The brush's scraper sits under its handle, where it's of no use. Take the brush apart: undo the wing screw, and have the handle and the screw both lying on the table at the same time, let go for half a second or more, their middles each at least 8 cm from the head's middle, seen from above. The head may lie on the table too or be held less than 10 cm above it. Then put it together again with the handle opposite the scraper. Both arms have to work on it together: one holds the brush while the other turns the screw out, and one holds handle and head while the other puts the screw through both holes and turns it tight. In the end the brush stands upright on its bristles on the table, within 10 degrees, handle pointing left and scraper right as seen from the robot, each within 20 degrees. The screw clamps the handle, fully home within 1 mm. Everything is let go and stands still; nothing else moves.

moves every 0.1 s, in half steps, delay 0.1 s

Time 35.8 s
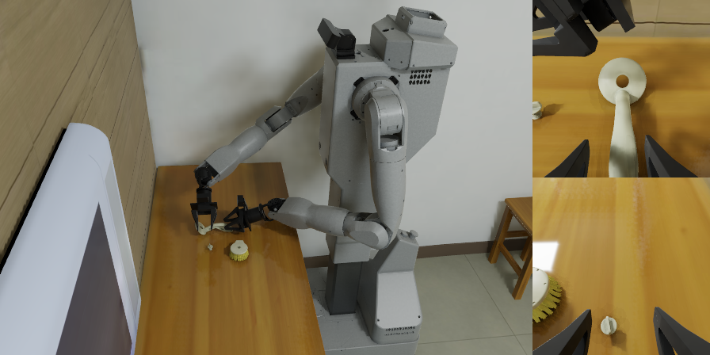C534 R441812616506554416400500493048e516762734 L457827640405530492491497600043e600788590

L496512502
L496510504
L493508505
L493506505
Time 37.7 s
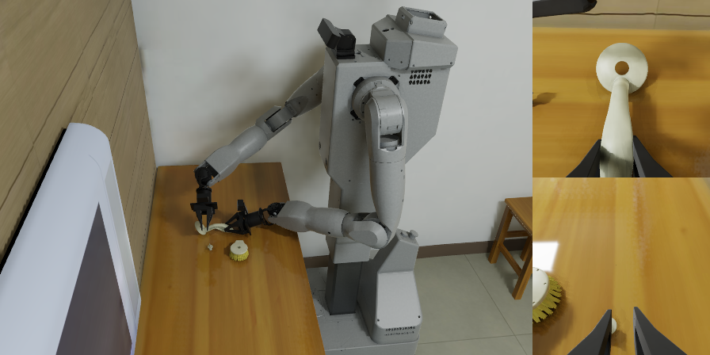C534 R441812616506554416400500493016e516762734 L457831641405529492491497600022e599788591

L500500500500500500478
L502500500500500500478
hold
L520478498498504498490
L543456496498508498490
L549448493498508500490
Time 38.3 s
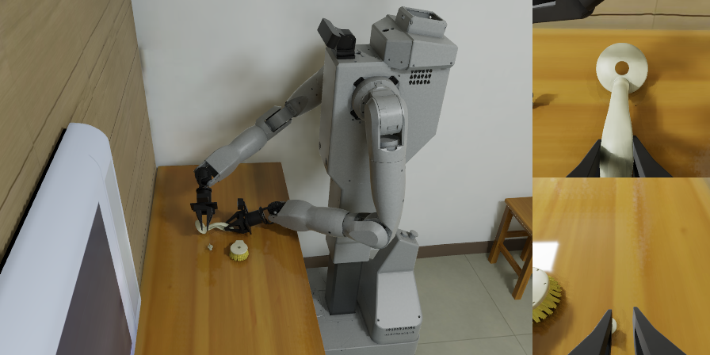C534 R441812616506554416400500493016e516762734 L458828641405530494492497600022e601788589

L548474481491518493490
L541484472485530488490
L532484459483534490490
L523486450481532490490
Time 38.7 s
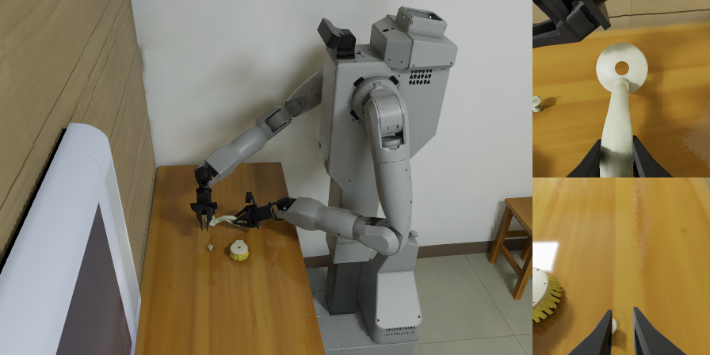C534 R441812616506554416400500493016e516762734 L467822641407535508510503599022e607785576

L517486455483532490490e497470407
L512480461485532490490e491466413
L511480455483530490490
L509480455483532490490
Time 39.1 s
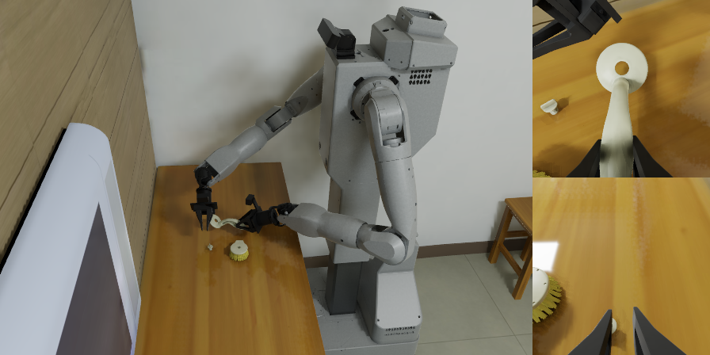C534 R441812616506554416400500493016e516762734 L471819633413544524532512594022e606779558

L504480444483532490490
L502480444483532490490
L498476441483532492490
L496474441483532492490
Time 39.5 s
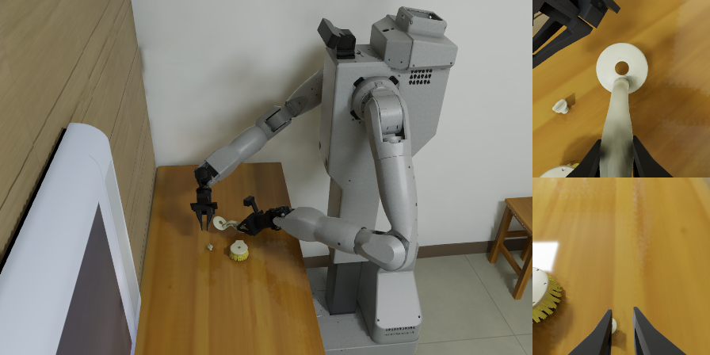C534 R441812616506554416400500493016e516762734 L473816624425554539555517582022e600769540

L496476441483532490490
L492474441483532490490
L488472438483532492490
L486472438483532492490
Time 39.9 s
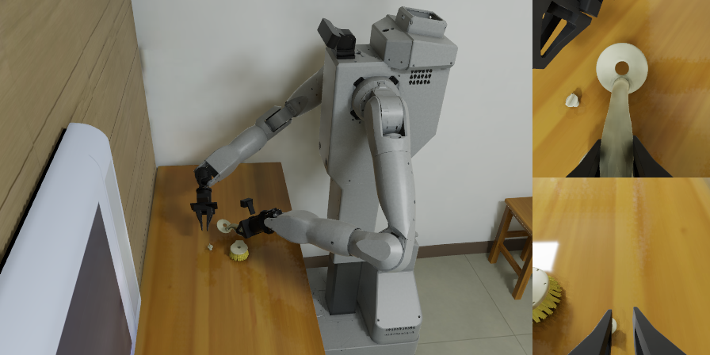C534 R441812616506554416400500493016e516762734 L473811614443565551577518562022e591756524

L484474436483530492490
L480474436483530492490
L480474440482530494490
L478472441482530494490
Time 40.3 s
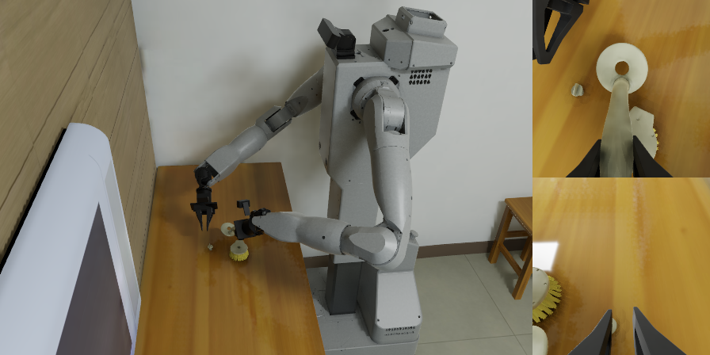C534 R441812616506554416400500493016e516762734 L473808606459573555589517542022e583746516

R515520491 L478472443483532492490
R528540483502498500500 L476472443483532492490
R528552483502492500500 L471472447482530494490e458478494
R524552486500486500500 L475474451484530494490e458484498
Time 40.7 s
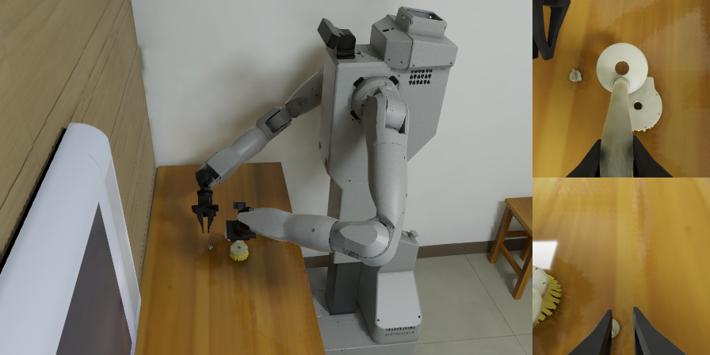C534 R444816614507554416400499491016e516763733 L471804596479582554598514517022e575739513

R507540495500486500500 L480480458485530492490
R496530500500488500500 L480480464485530490490
R490516499500492500500 L475478469487530493490
R492510497500494500500 L475482473488526495490
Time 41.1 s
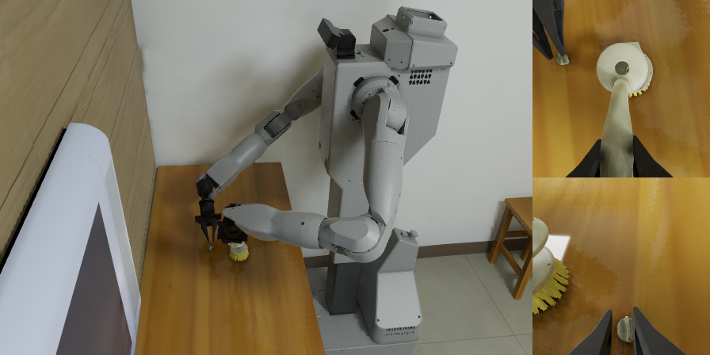C534 R446825613516554417402500481016e516764728 L469801587498588547600506493022e567736513

R496508498 L482488482492518497490
R502508496500496502500 L489500489496512498490
R502508500 L495510491496508498490
R500506502 L497516492494508497490
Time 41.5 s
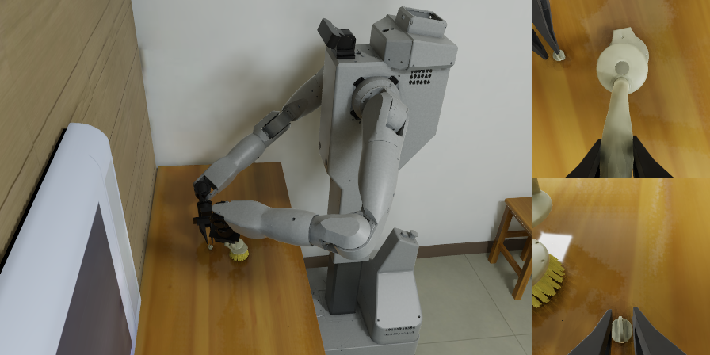C534 R446826613518554418402499479016e514763725 L466799584505590543598503481022e561735514

R498504500502498500500 L496514496496508498490
L492510495498508498490
R498502498 L495510493496506498490
L494506495
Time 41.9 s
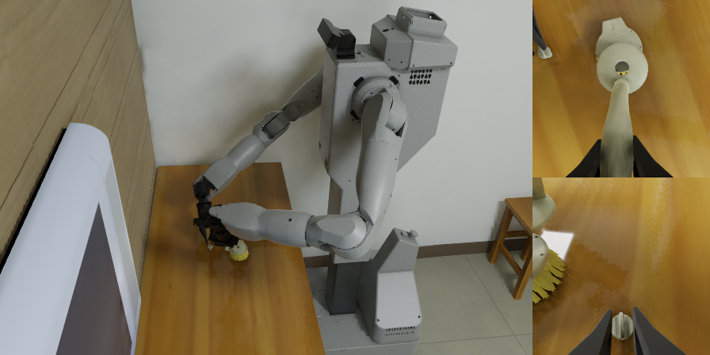C534 R446827613518555418403499478016e514763724 L466803582510591540597500475022e558736516

hold
hold
hold
hold
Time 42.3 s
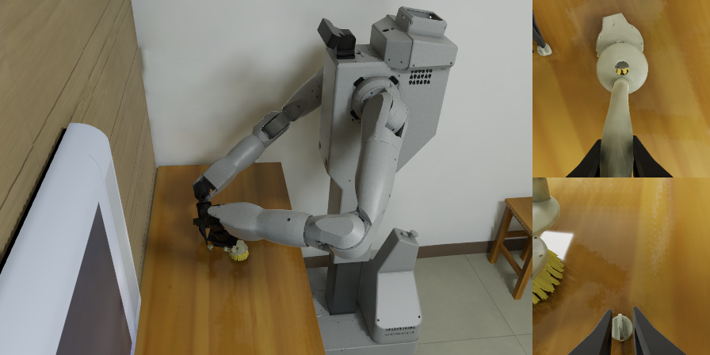C534 R446827613518555418403499478016e514763724 L466803582511591539597500474022e558737516

R502506500498494500500 L505504513502502504490
R502512500498492498500 L509508527503504506490
R498514498500494498493 L513510531503506506490
R498508496500494500493 L515512532502506502490
R498504496500494500495 L510512525502502502490
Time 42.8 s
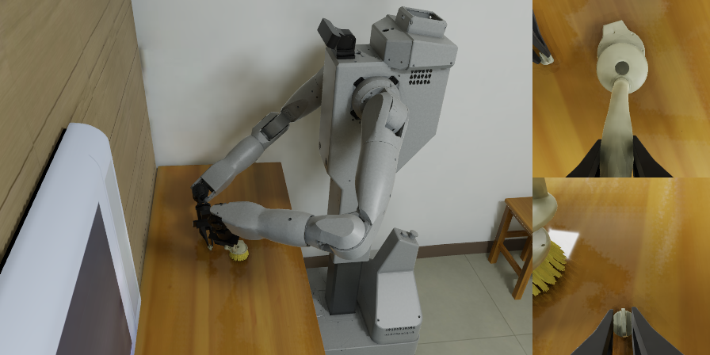C534 R446830613523554419404500473012e513763721 L467804586509591540596503472022e558737516

R496502498 L508508523504502504490
R498504500 L508508517
L507510511
R500504502500498500491 L503506506
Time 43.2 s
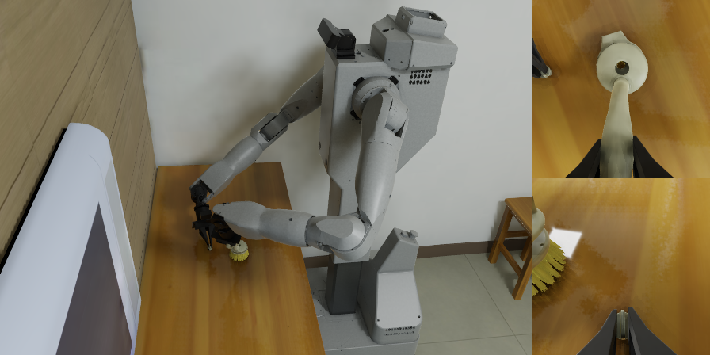C534 R446830613525554419404500471009e512762720 L468806589508591541596505471022e559739517

R500502502500498500491 L502504504
L502502502
L502502502
L502502504
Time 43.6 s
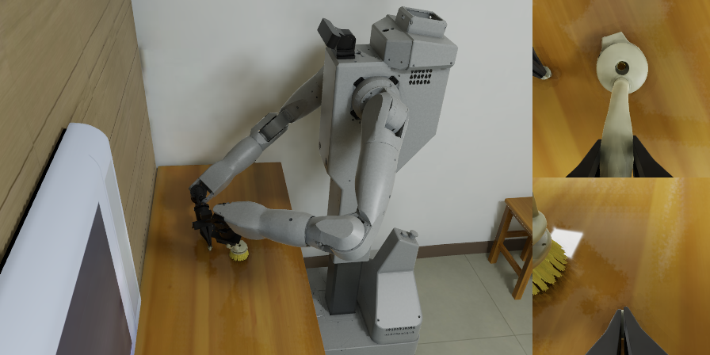C534 R446830613526553419405500470002e512762720 L468806590508591541595505471022e559739517

R505474511 L502506502
R508444517 L502508502
R508436521 L502506502500498500490
R519446528498492502498 L502506500
R542454526498480500498 L502506500
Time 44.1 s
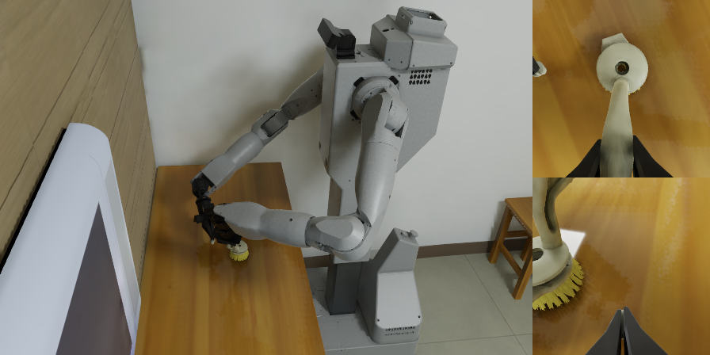C534 R449820615527554420405499467002e512761727 L468807590507591541596506471022e559739518

R537466516500482500498 L502504500
R539478508498480500498
R552484503498472500498
R562490498498466502498
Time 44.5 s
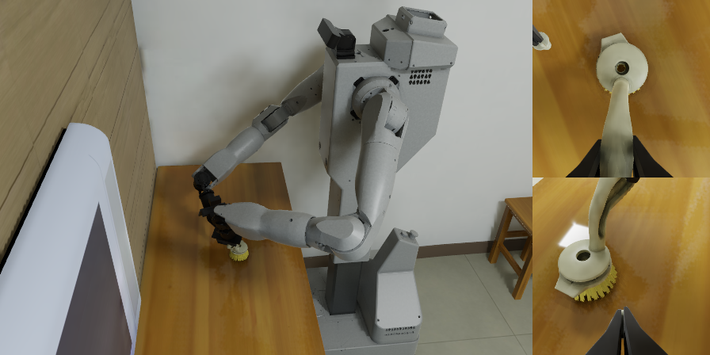C534 R458816618538554425411501455002e512760732 L468808590507591541596506471022e559739518

R559492494498466502498
R550492485498466502498
R541490472498470502498
R527488469496480502498
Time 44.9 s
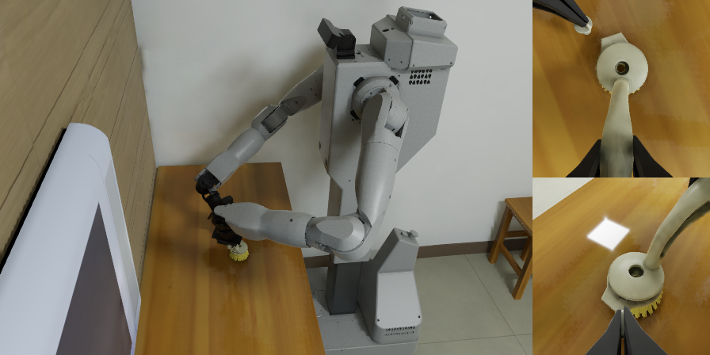C534 R470816618555554437424501435002e511759730 L468808590507591541596506471022e559739518

R515490469496486500498
R509496475498488500498
R506498477498488500498
R504494478498490502498
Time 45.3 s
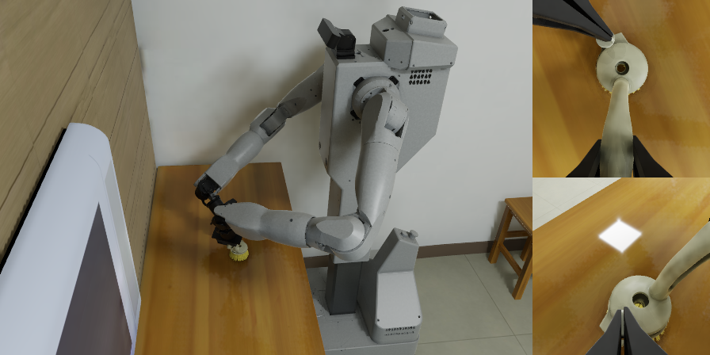C534 R474816613562554443432501427002e509759723 L468808590507591541596506471022e559739518

R504494476498492502498
R504494480498492500498
R504494482498492500498
R504496482498492500498
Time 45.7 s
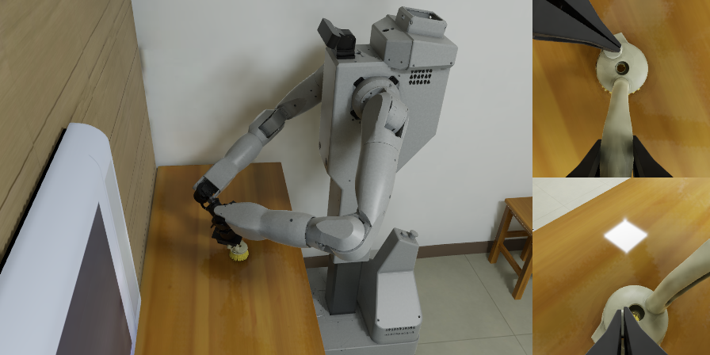C534 R475816610564554446435500424002e508758719 L468808590507591541596506471022e559739518

R503494486
R501494490e488490497
R500494496e490490503
R494492497
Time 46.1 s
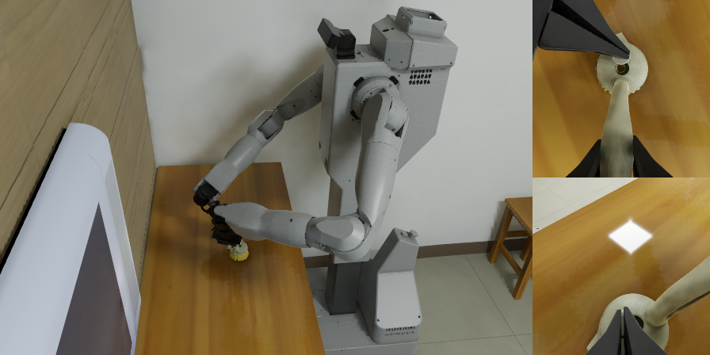C534 R477817608567554449438501421002e507758716 L468808590507591541596506471022e559739518

R492490497
R494492497
R498496498
hold
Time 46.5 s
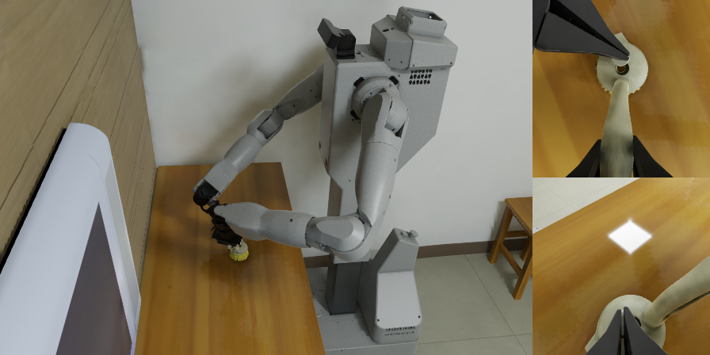C534 R476816607566554448438500421002e506757716 L468808590507591541596506471022e559739518

hold
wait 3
R499500494500496502498
R497500490500492502498
R495500487502490502498
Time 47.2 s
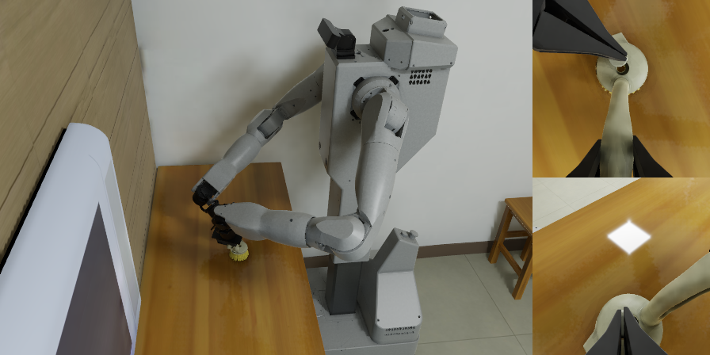C534 R474816608567554449439499421002e505756715 L468808590507591541596506471022e559739518

R502498484502492500498
R503500488
R502504498500496500498e488488495
R504508504e488488499
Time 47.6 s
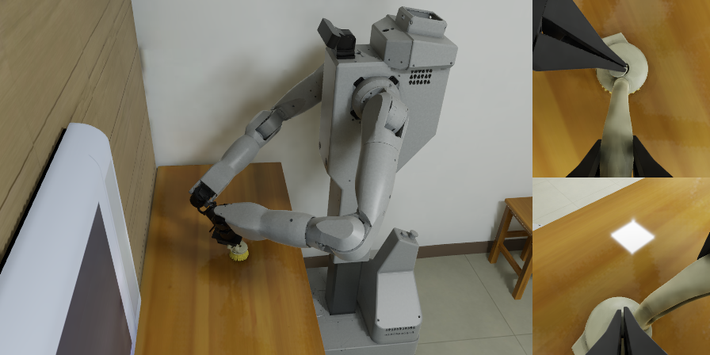C534 R476816605569554452443500418002e504755711 L468808590507591541596506471022e559739518

R496502502
R492498499
hold
hold
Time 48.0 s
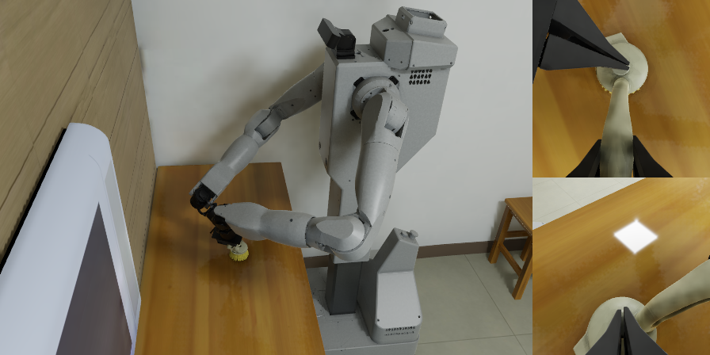C534 R475816605569554452444500417002e503754711 L468808590507591541596506471022e559739518

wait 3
R500504500500498498498
R500506500
R502508500502496500498
R504506498
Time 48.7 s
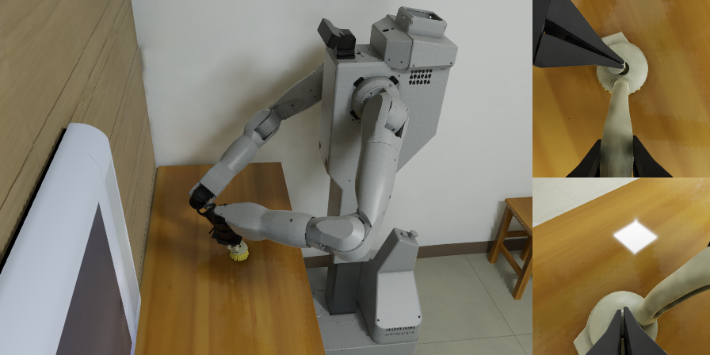C534 R474817606569554452443500418002e503754710 L468808590507591541596506471022e559740518

R502506496500494500498e489488489
R502510500e487486489
R496510502502494502498
R496510504
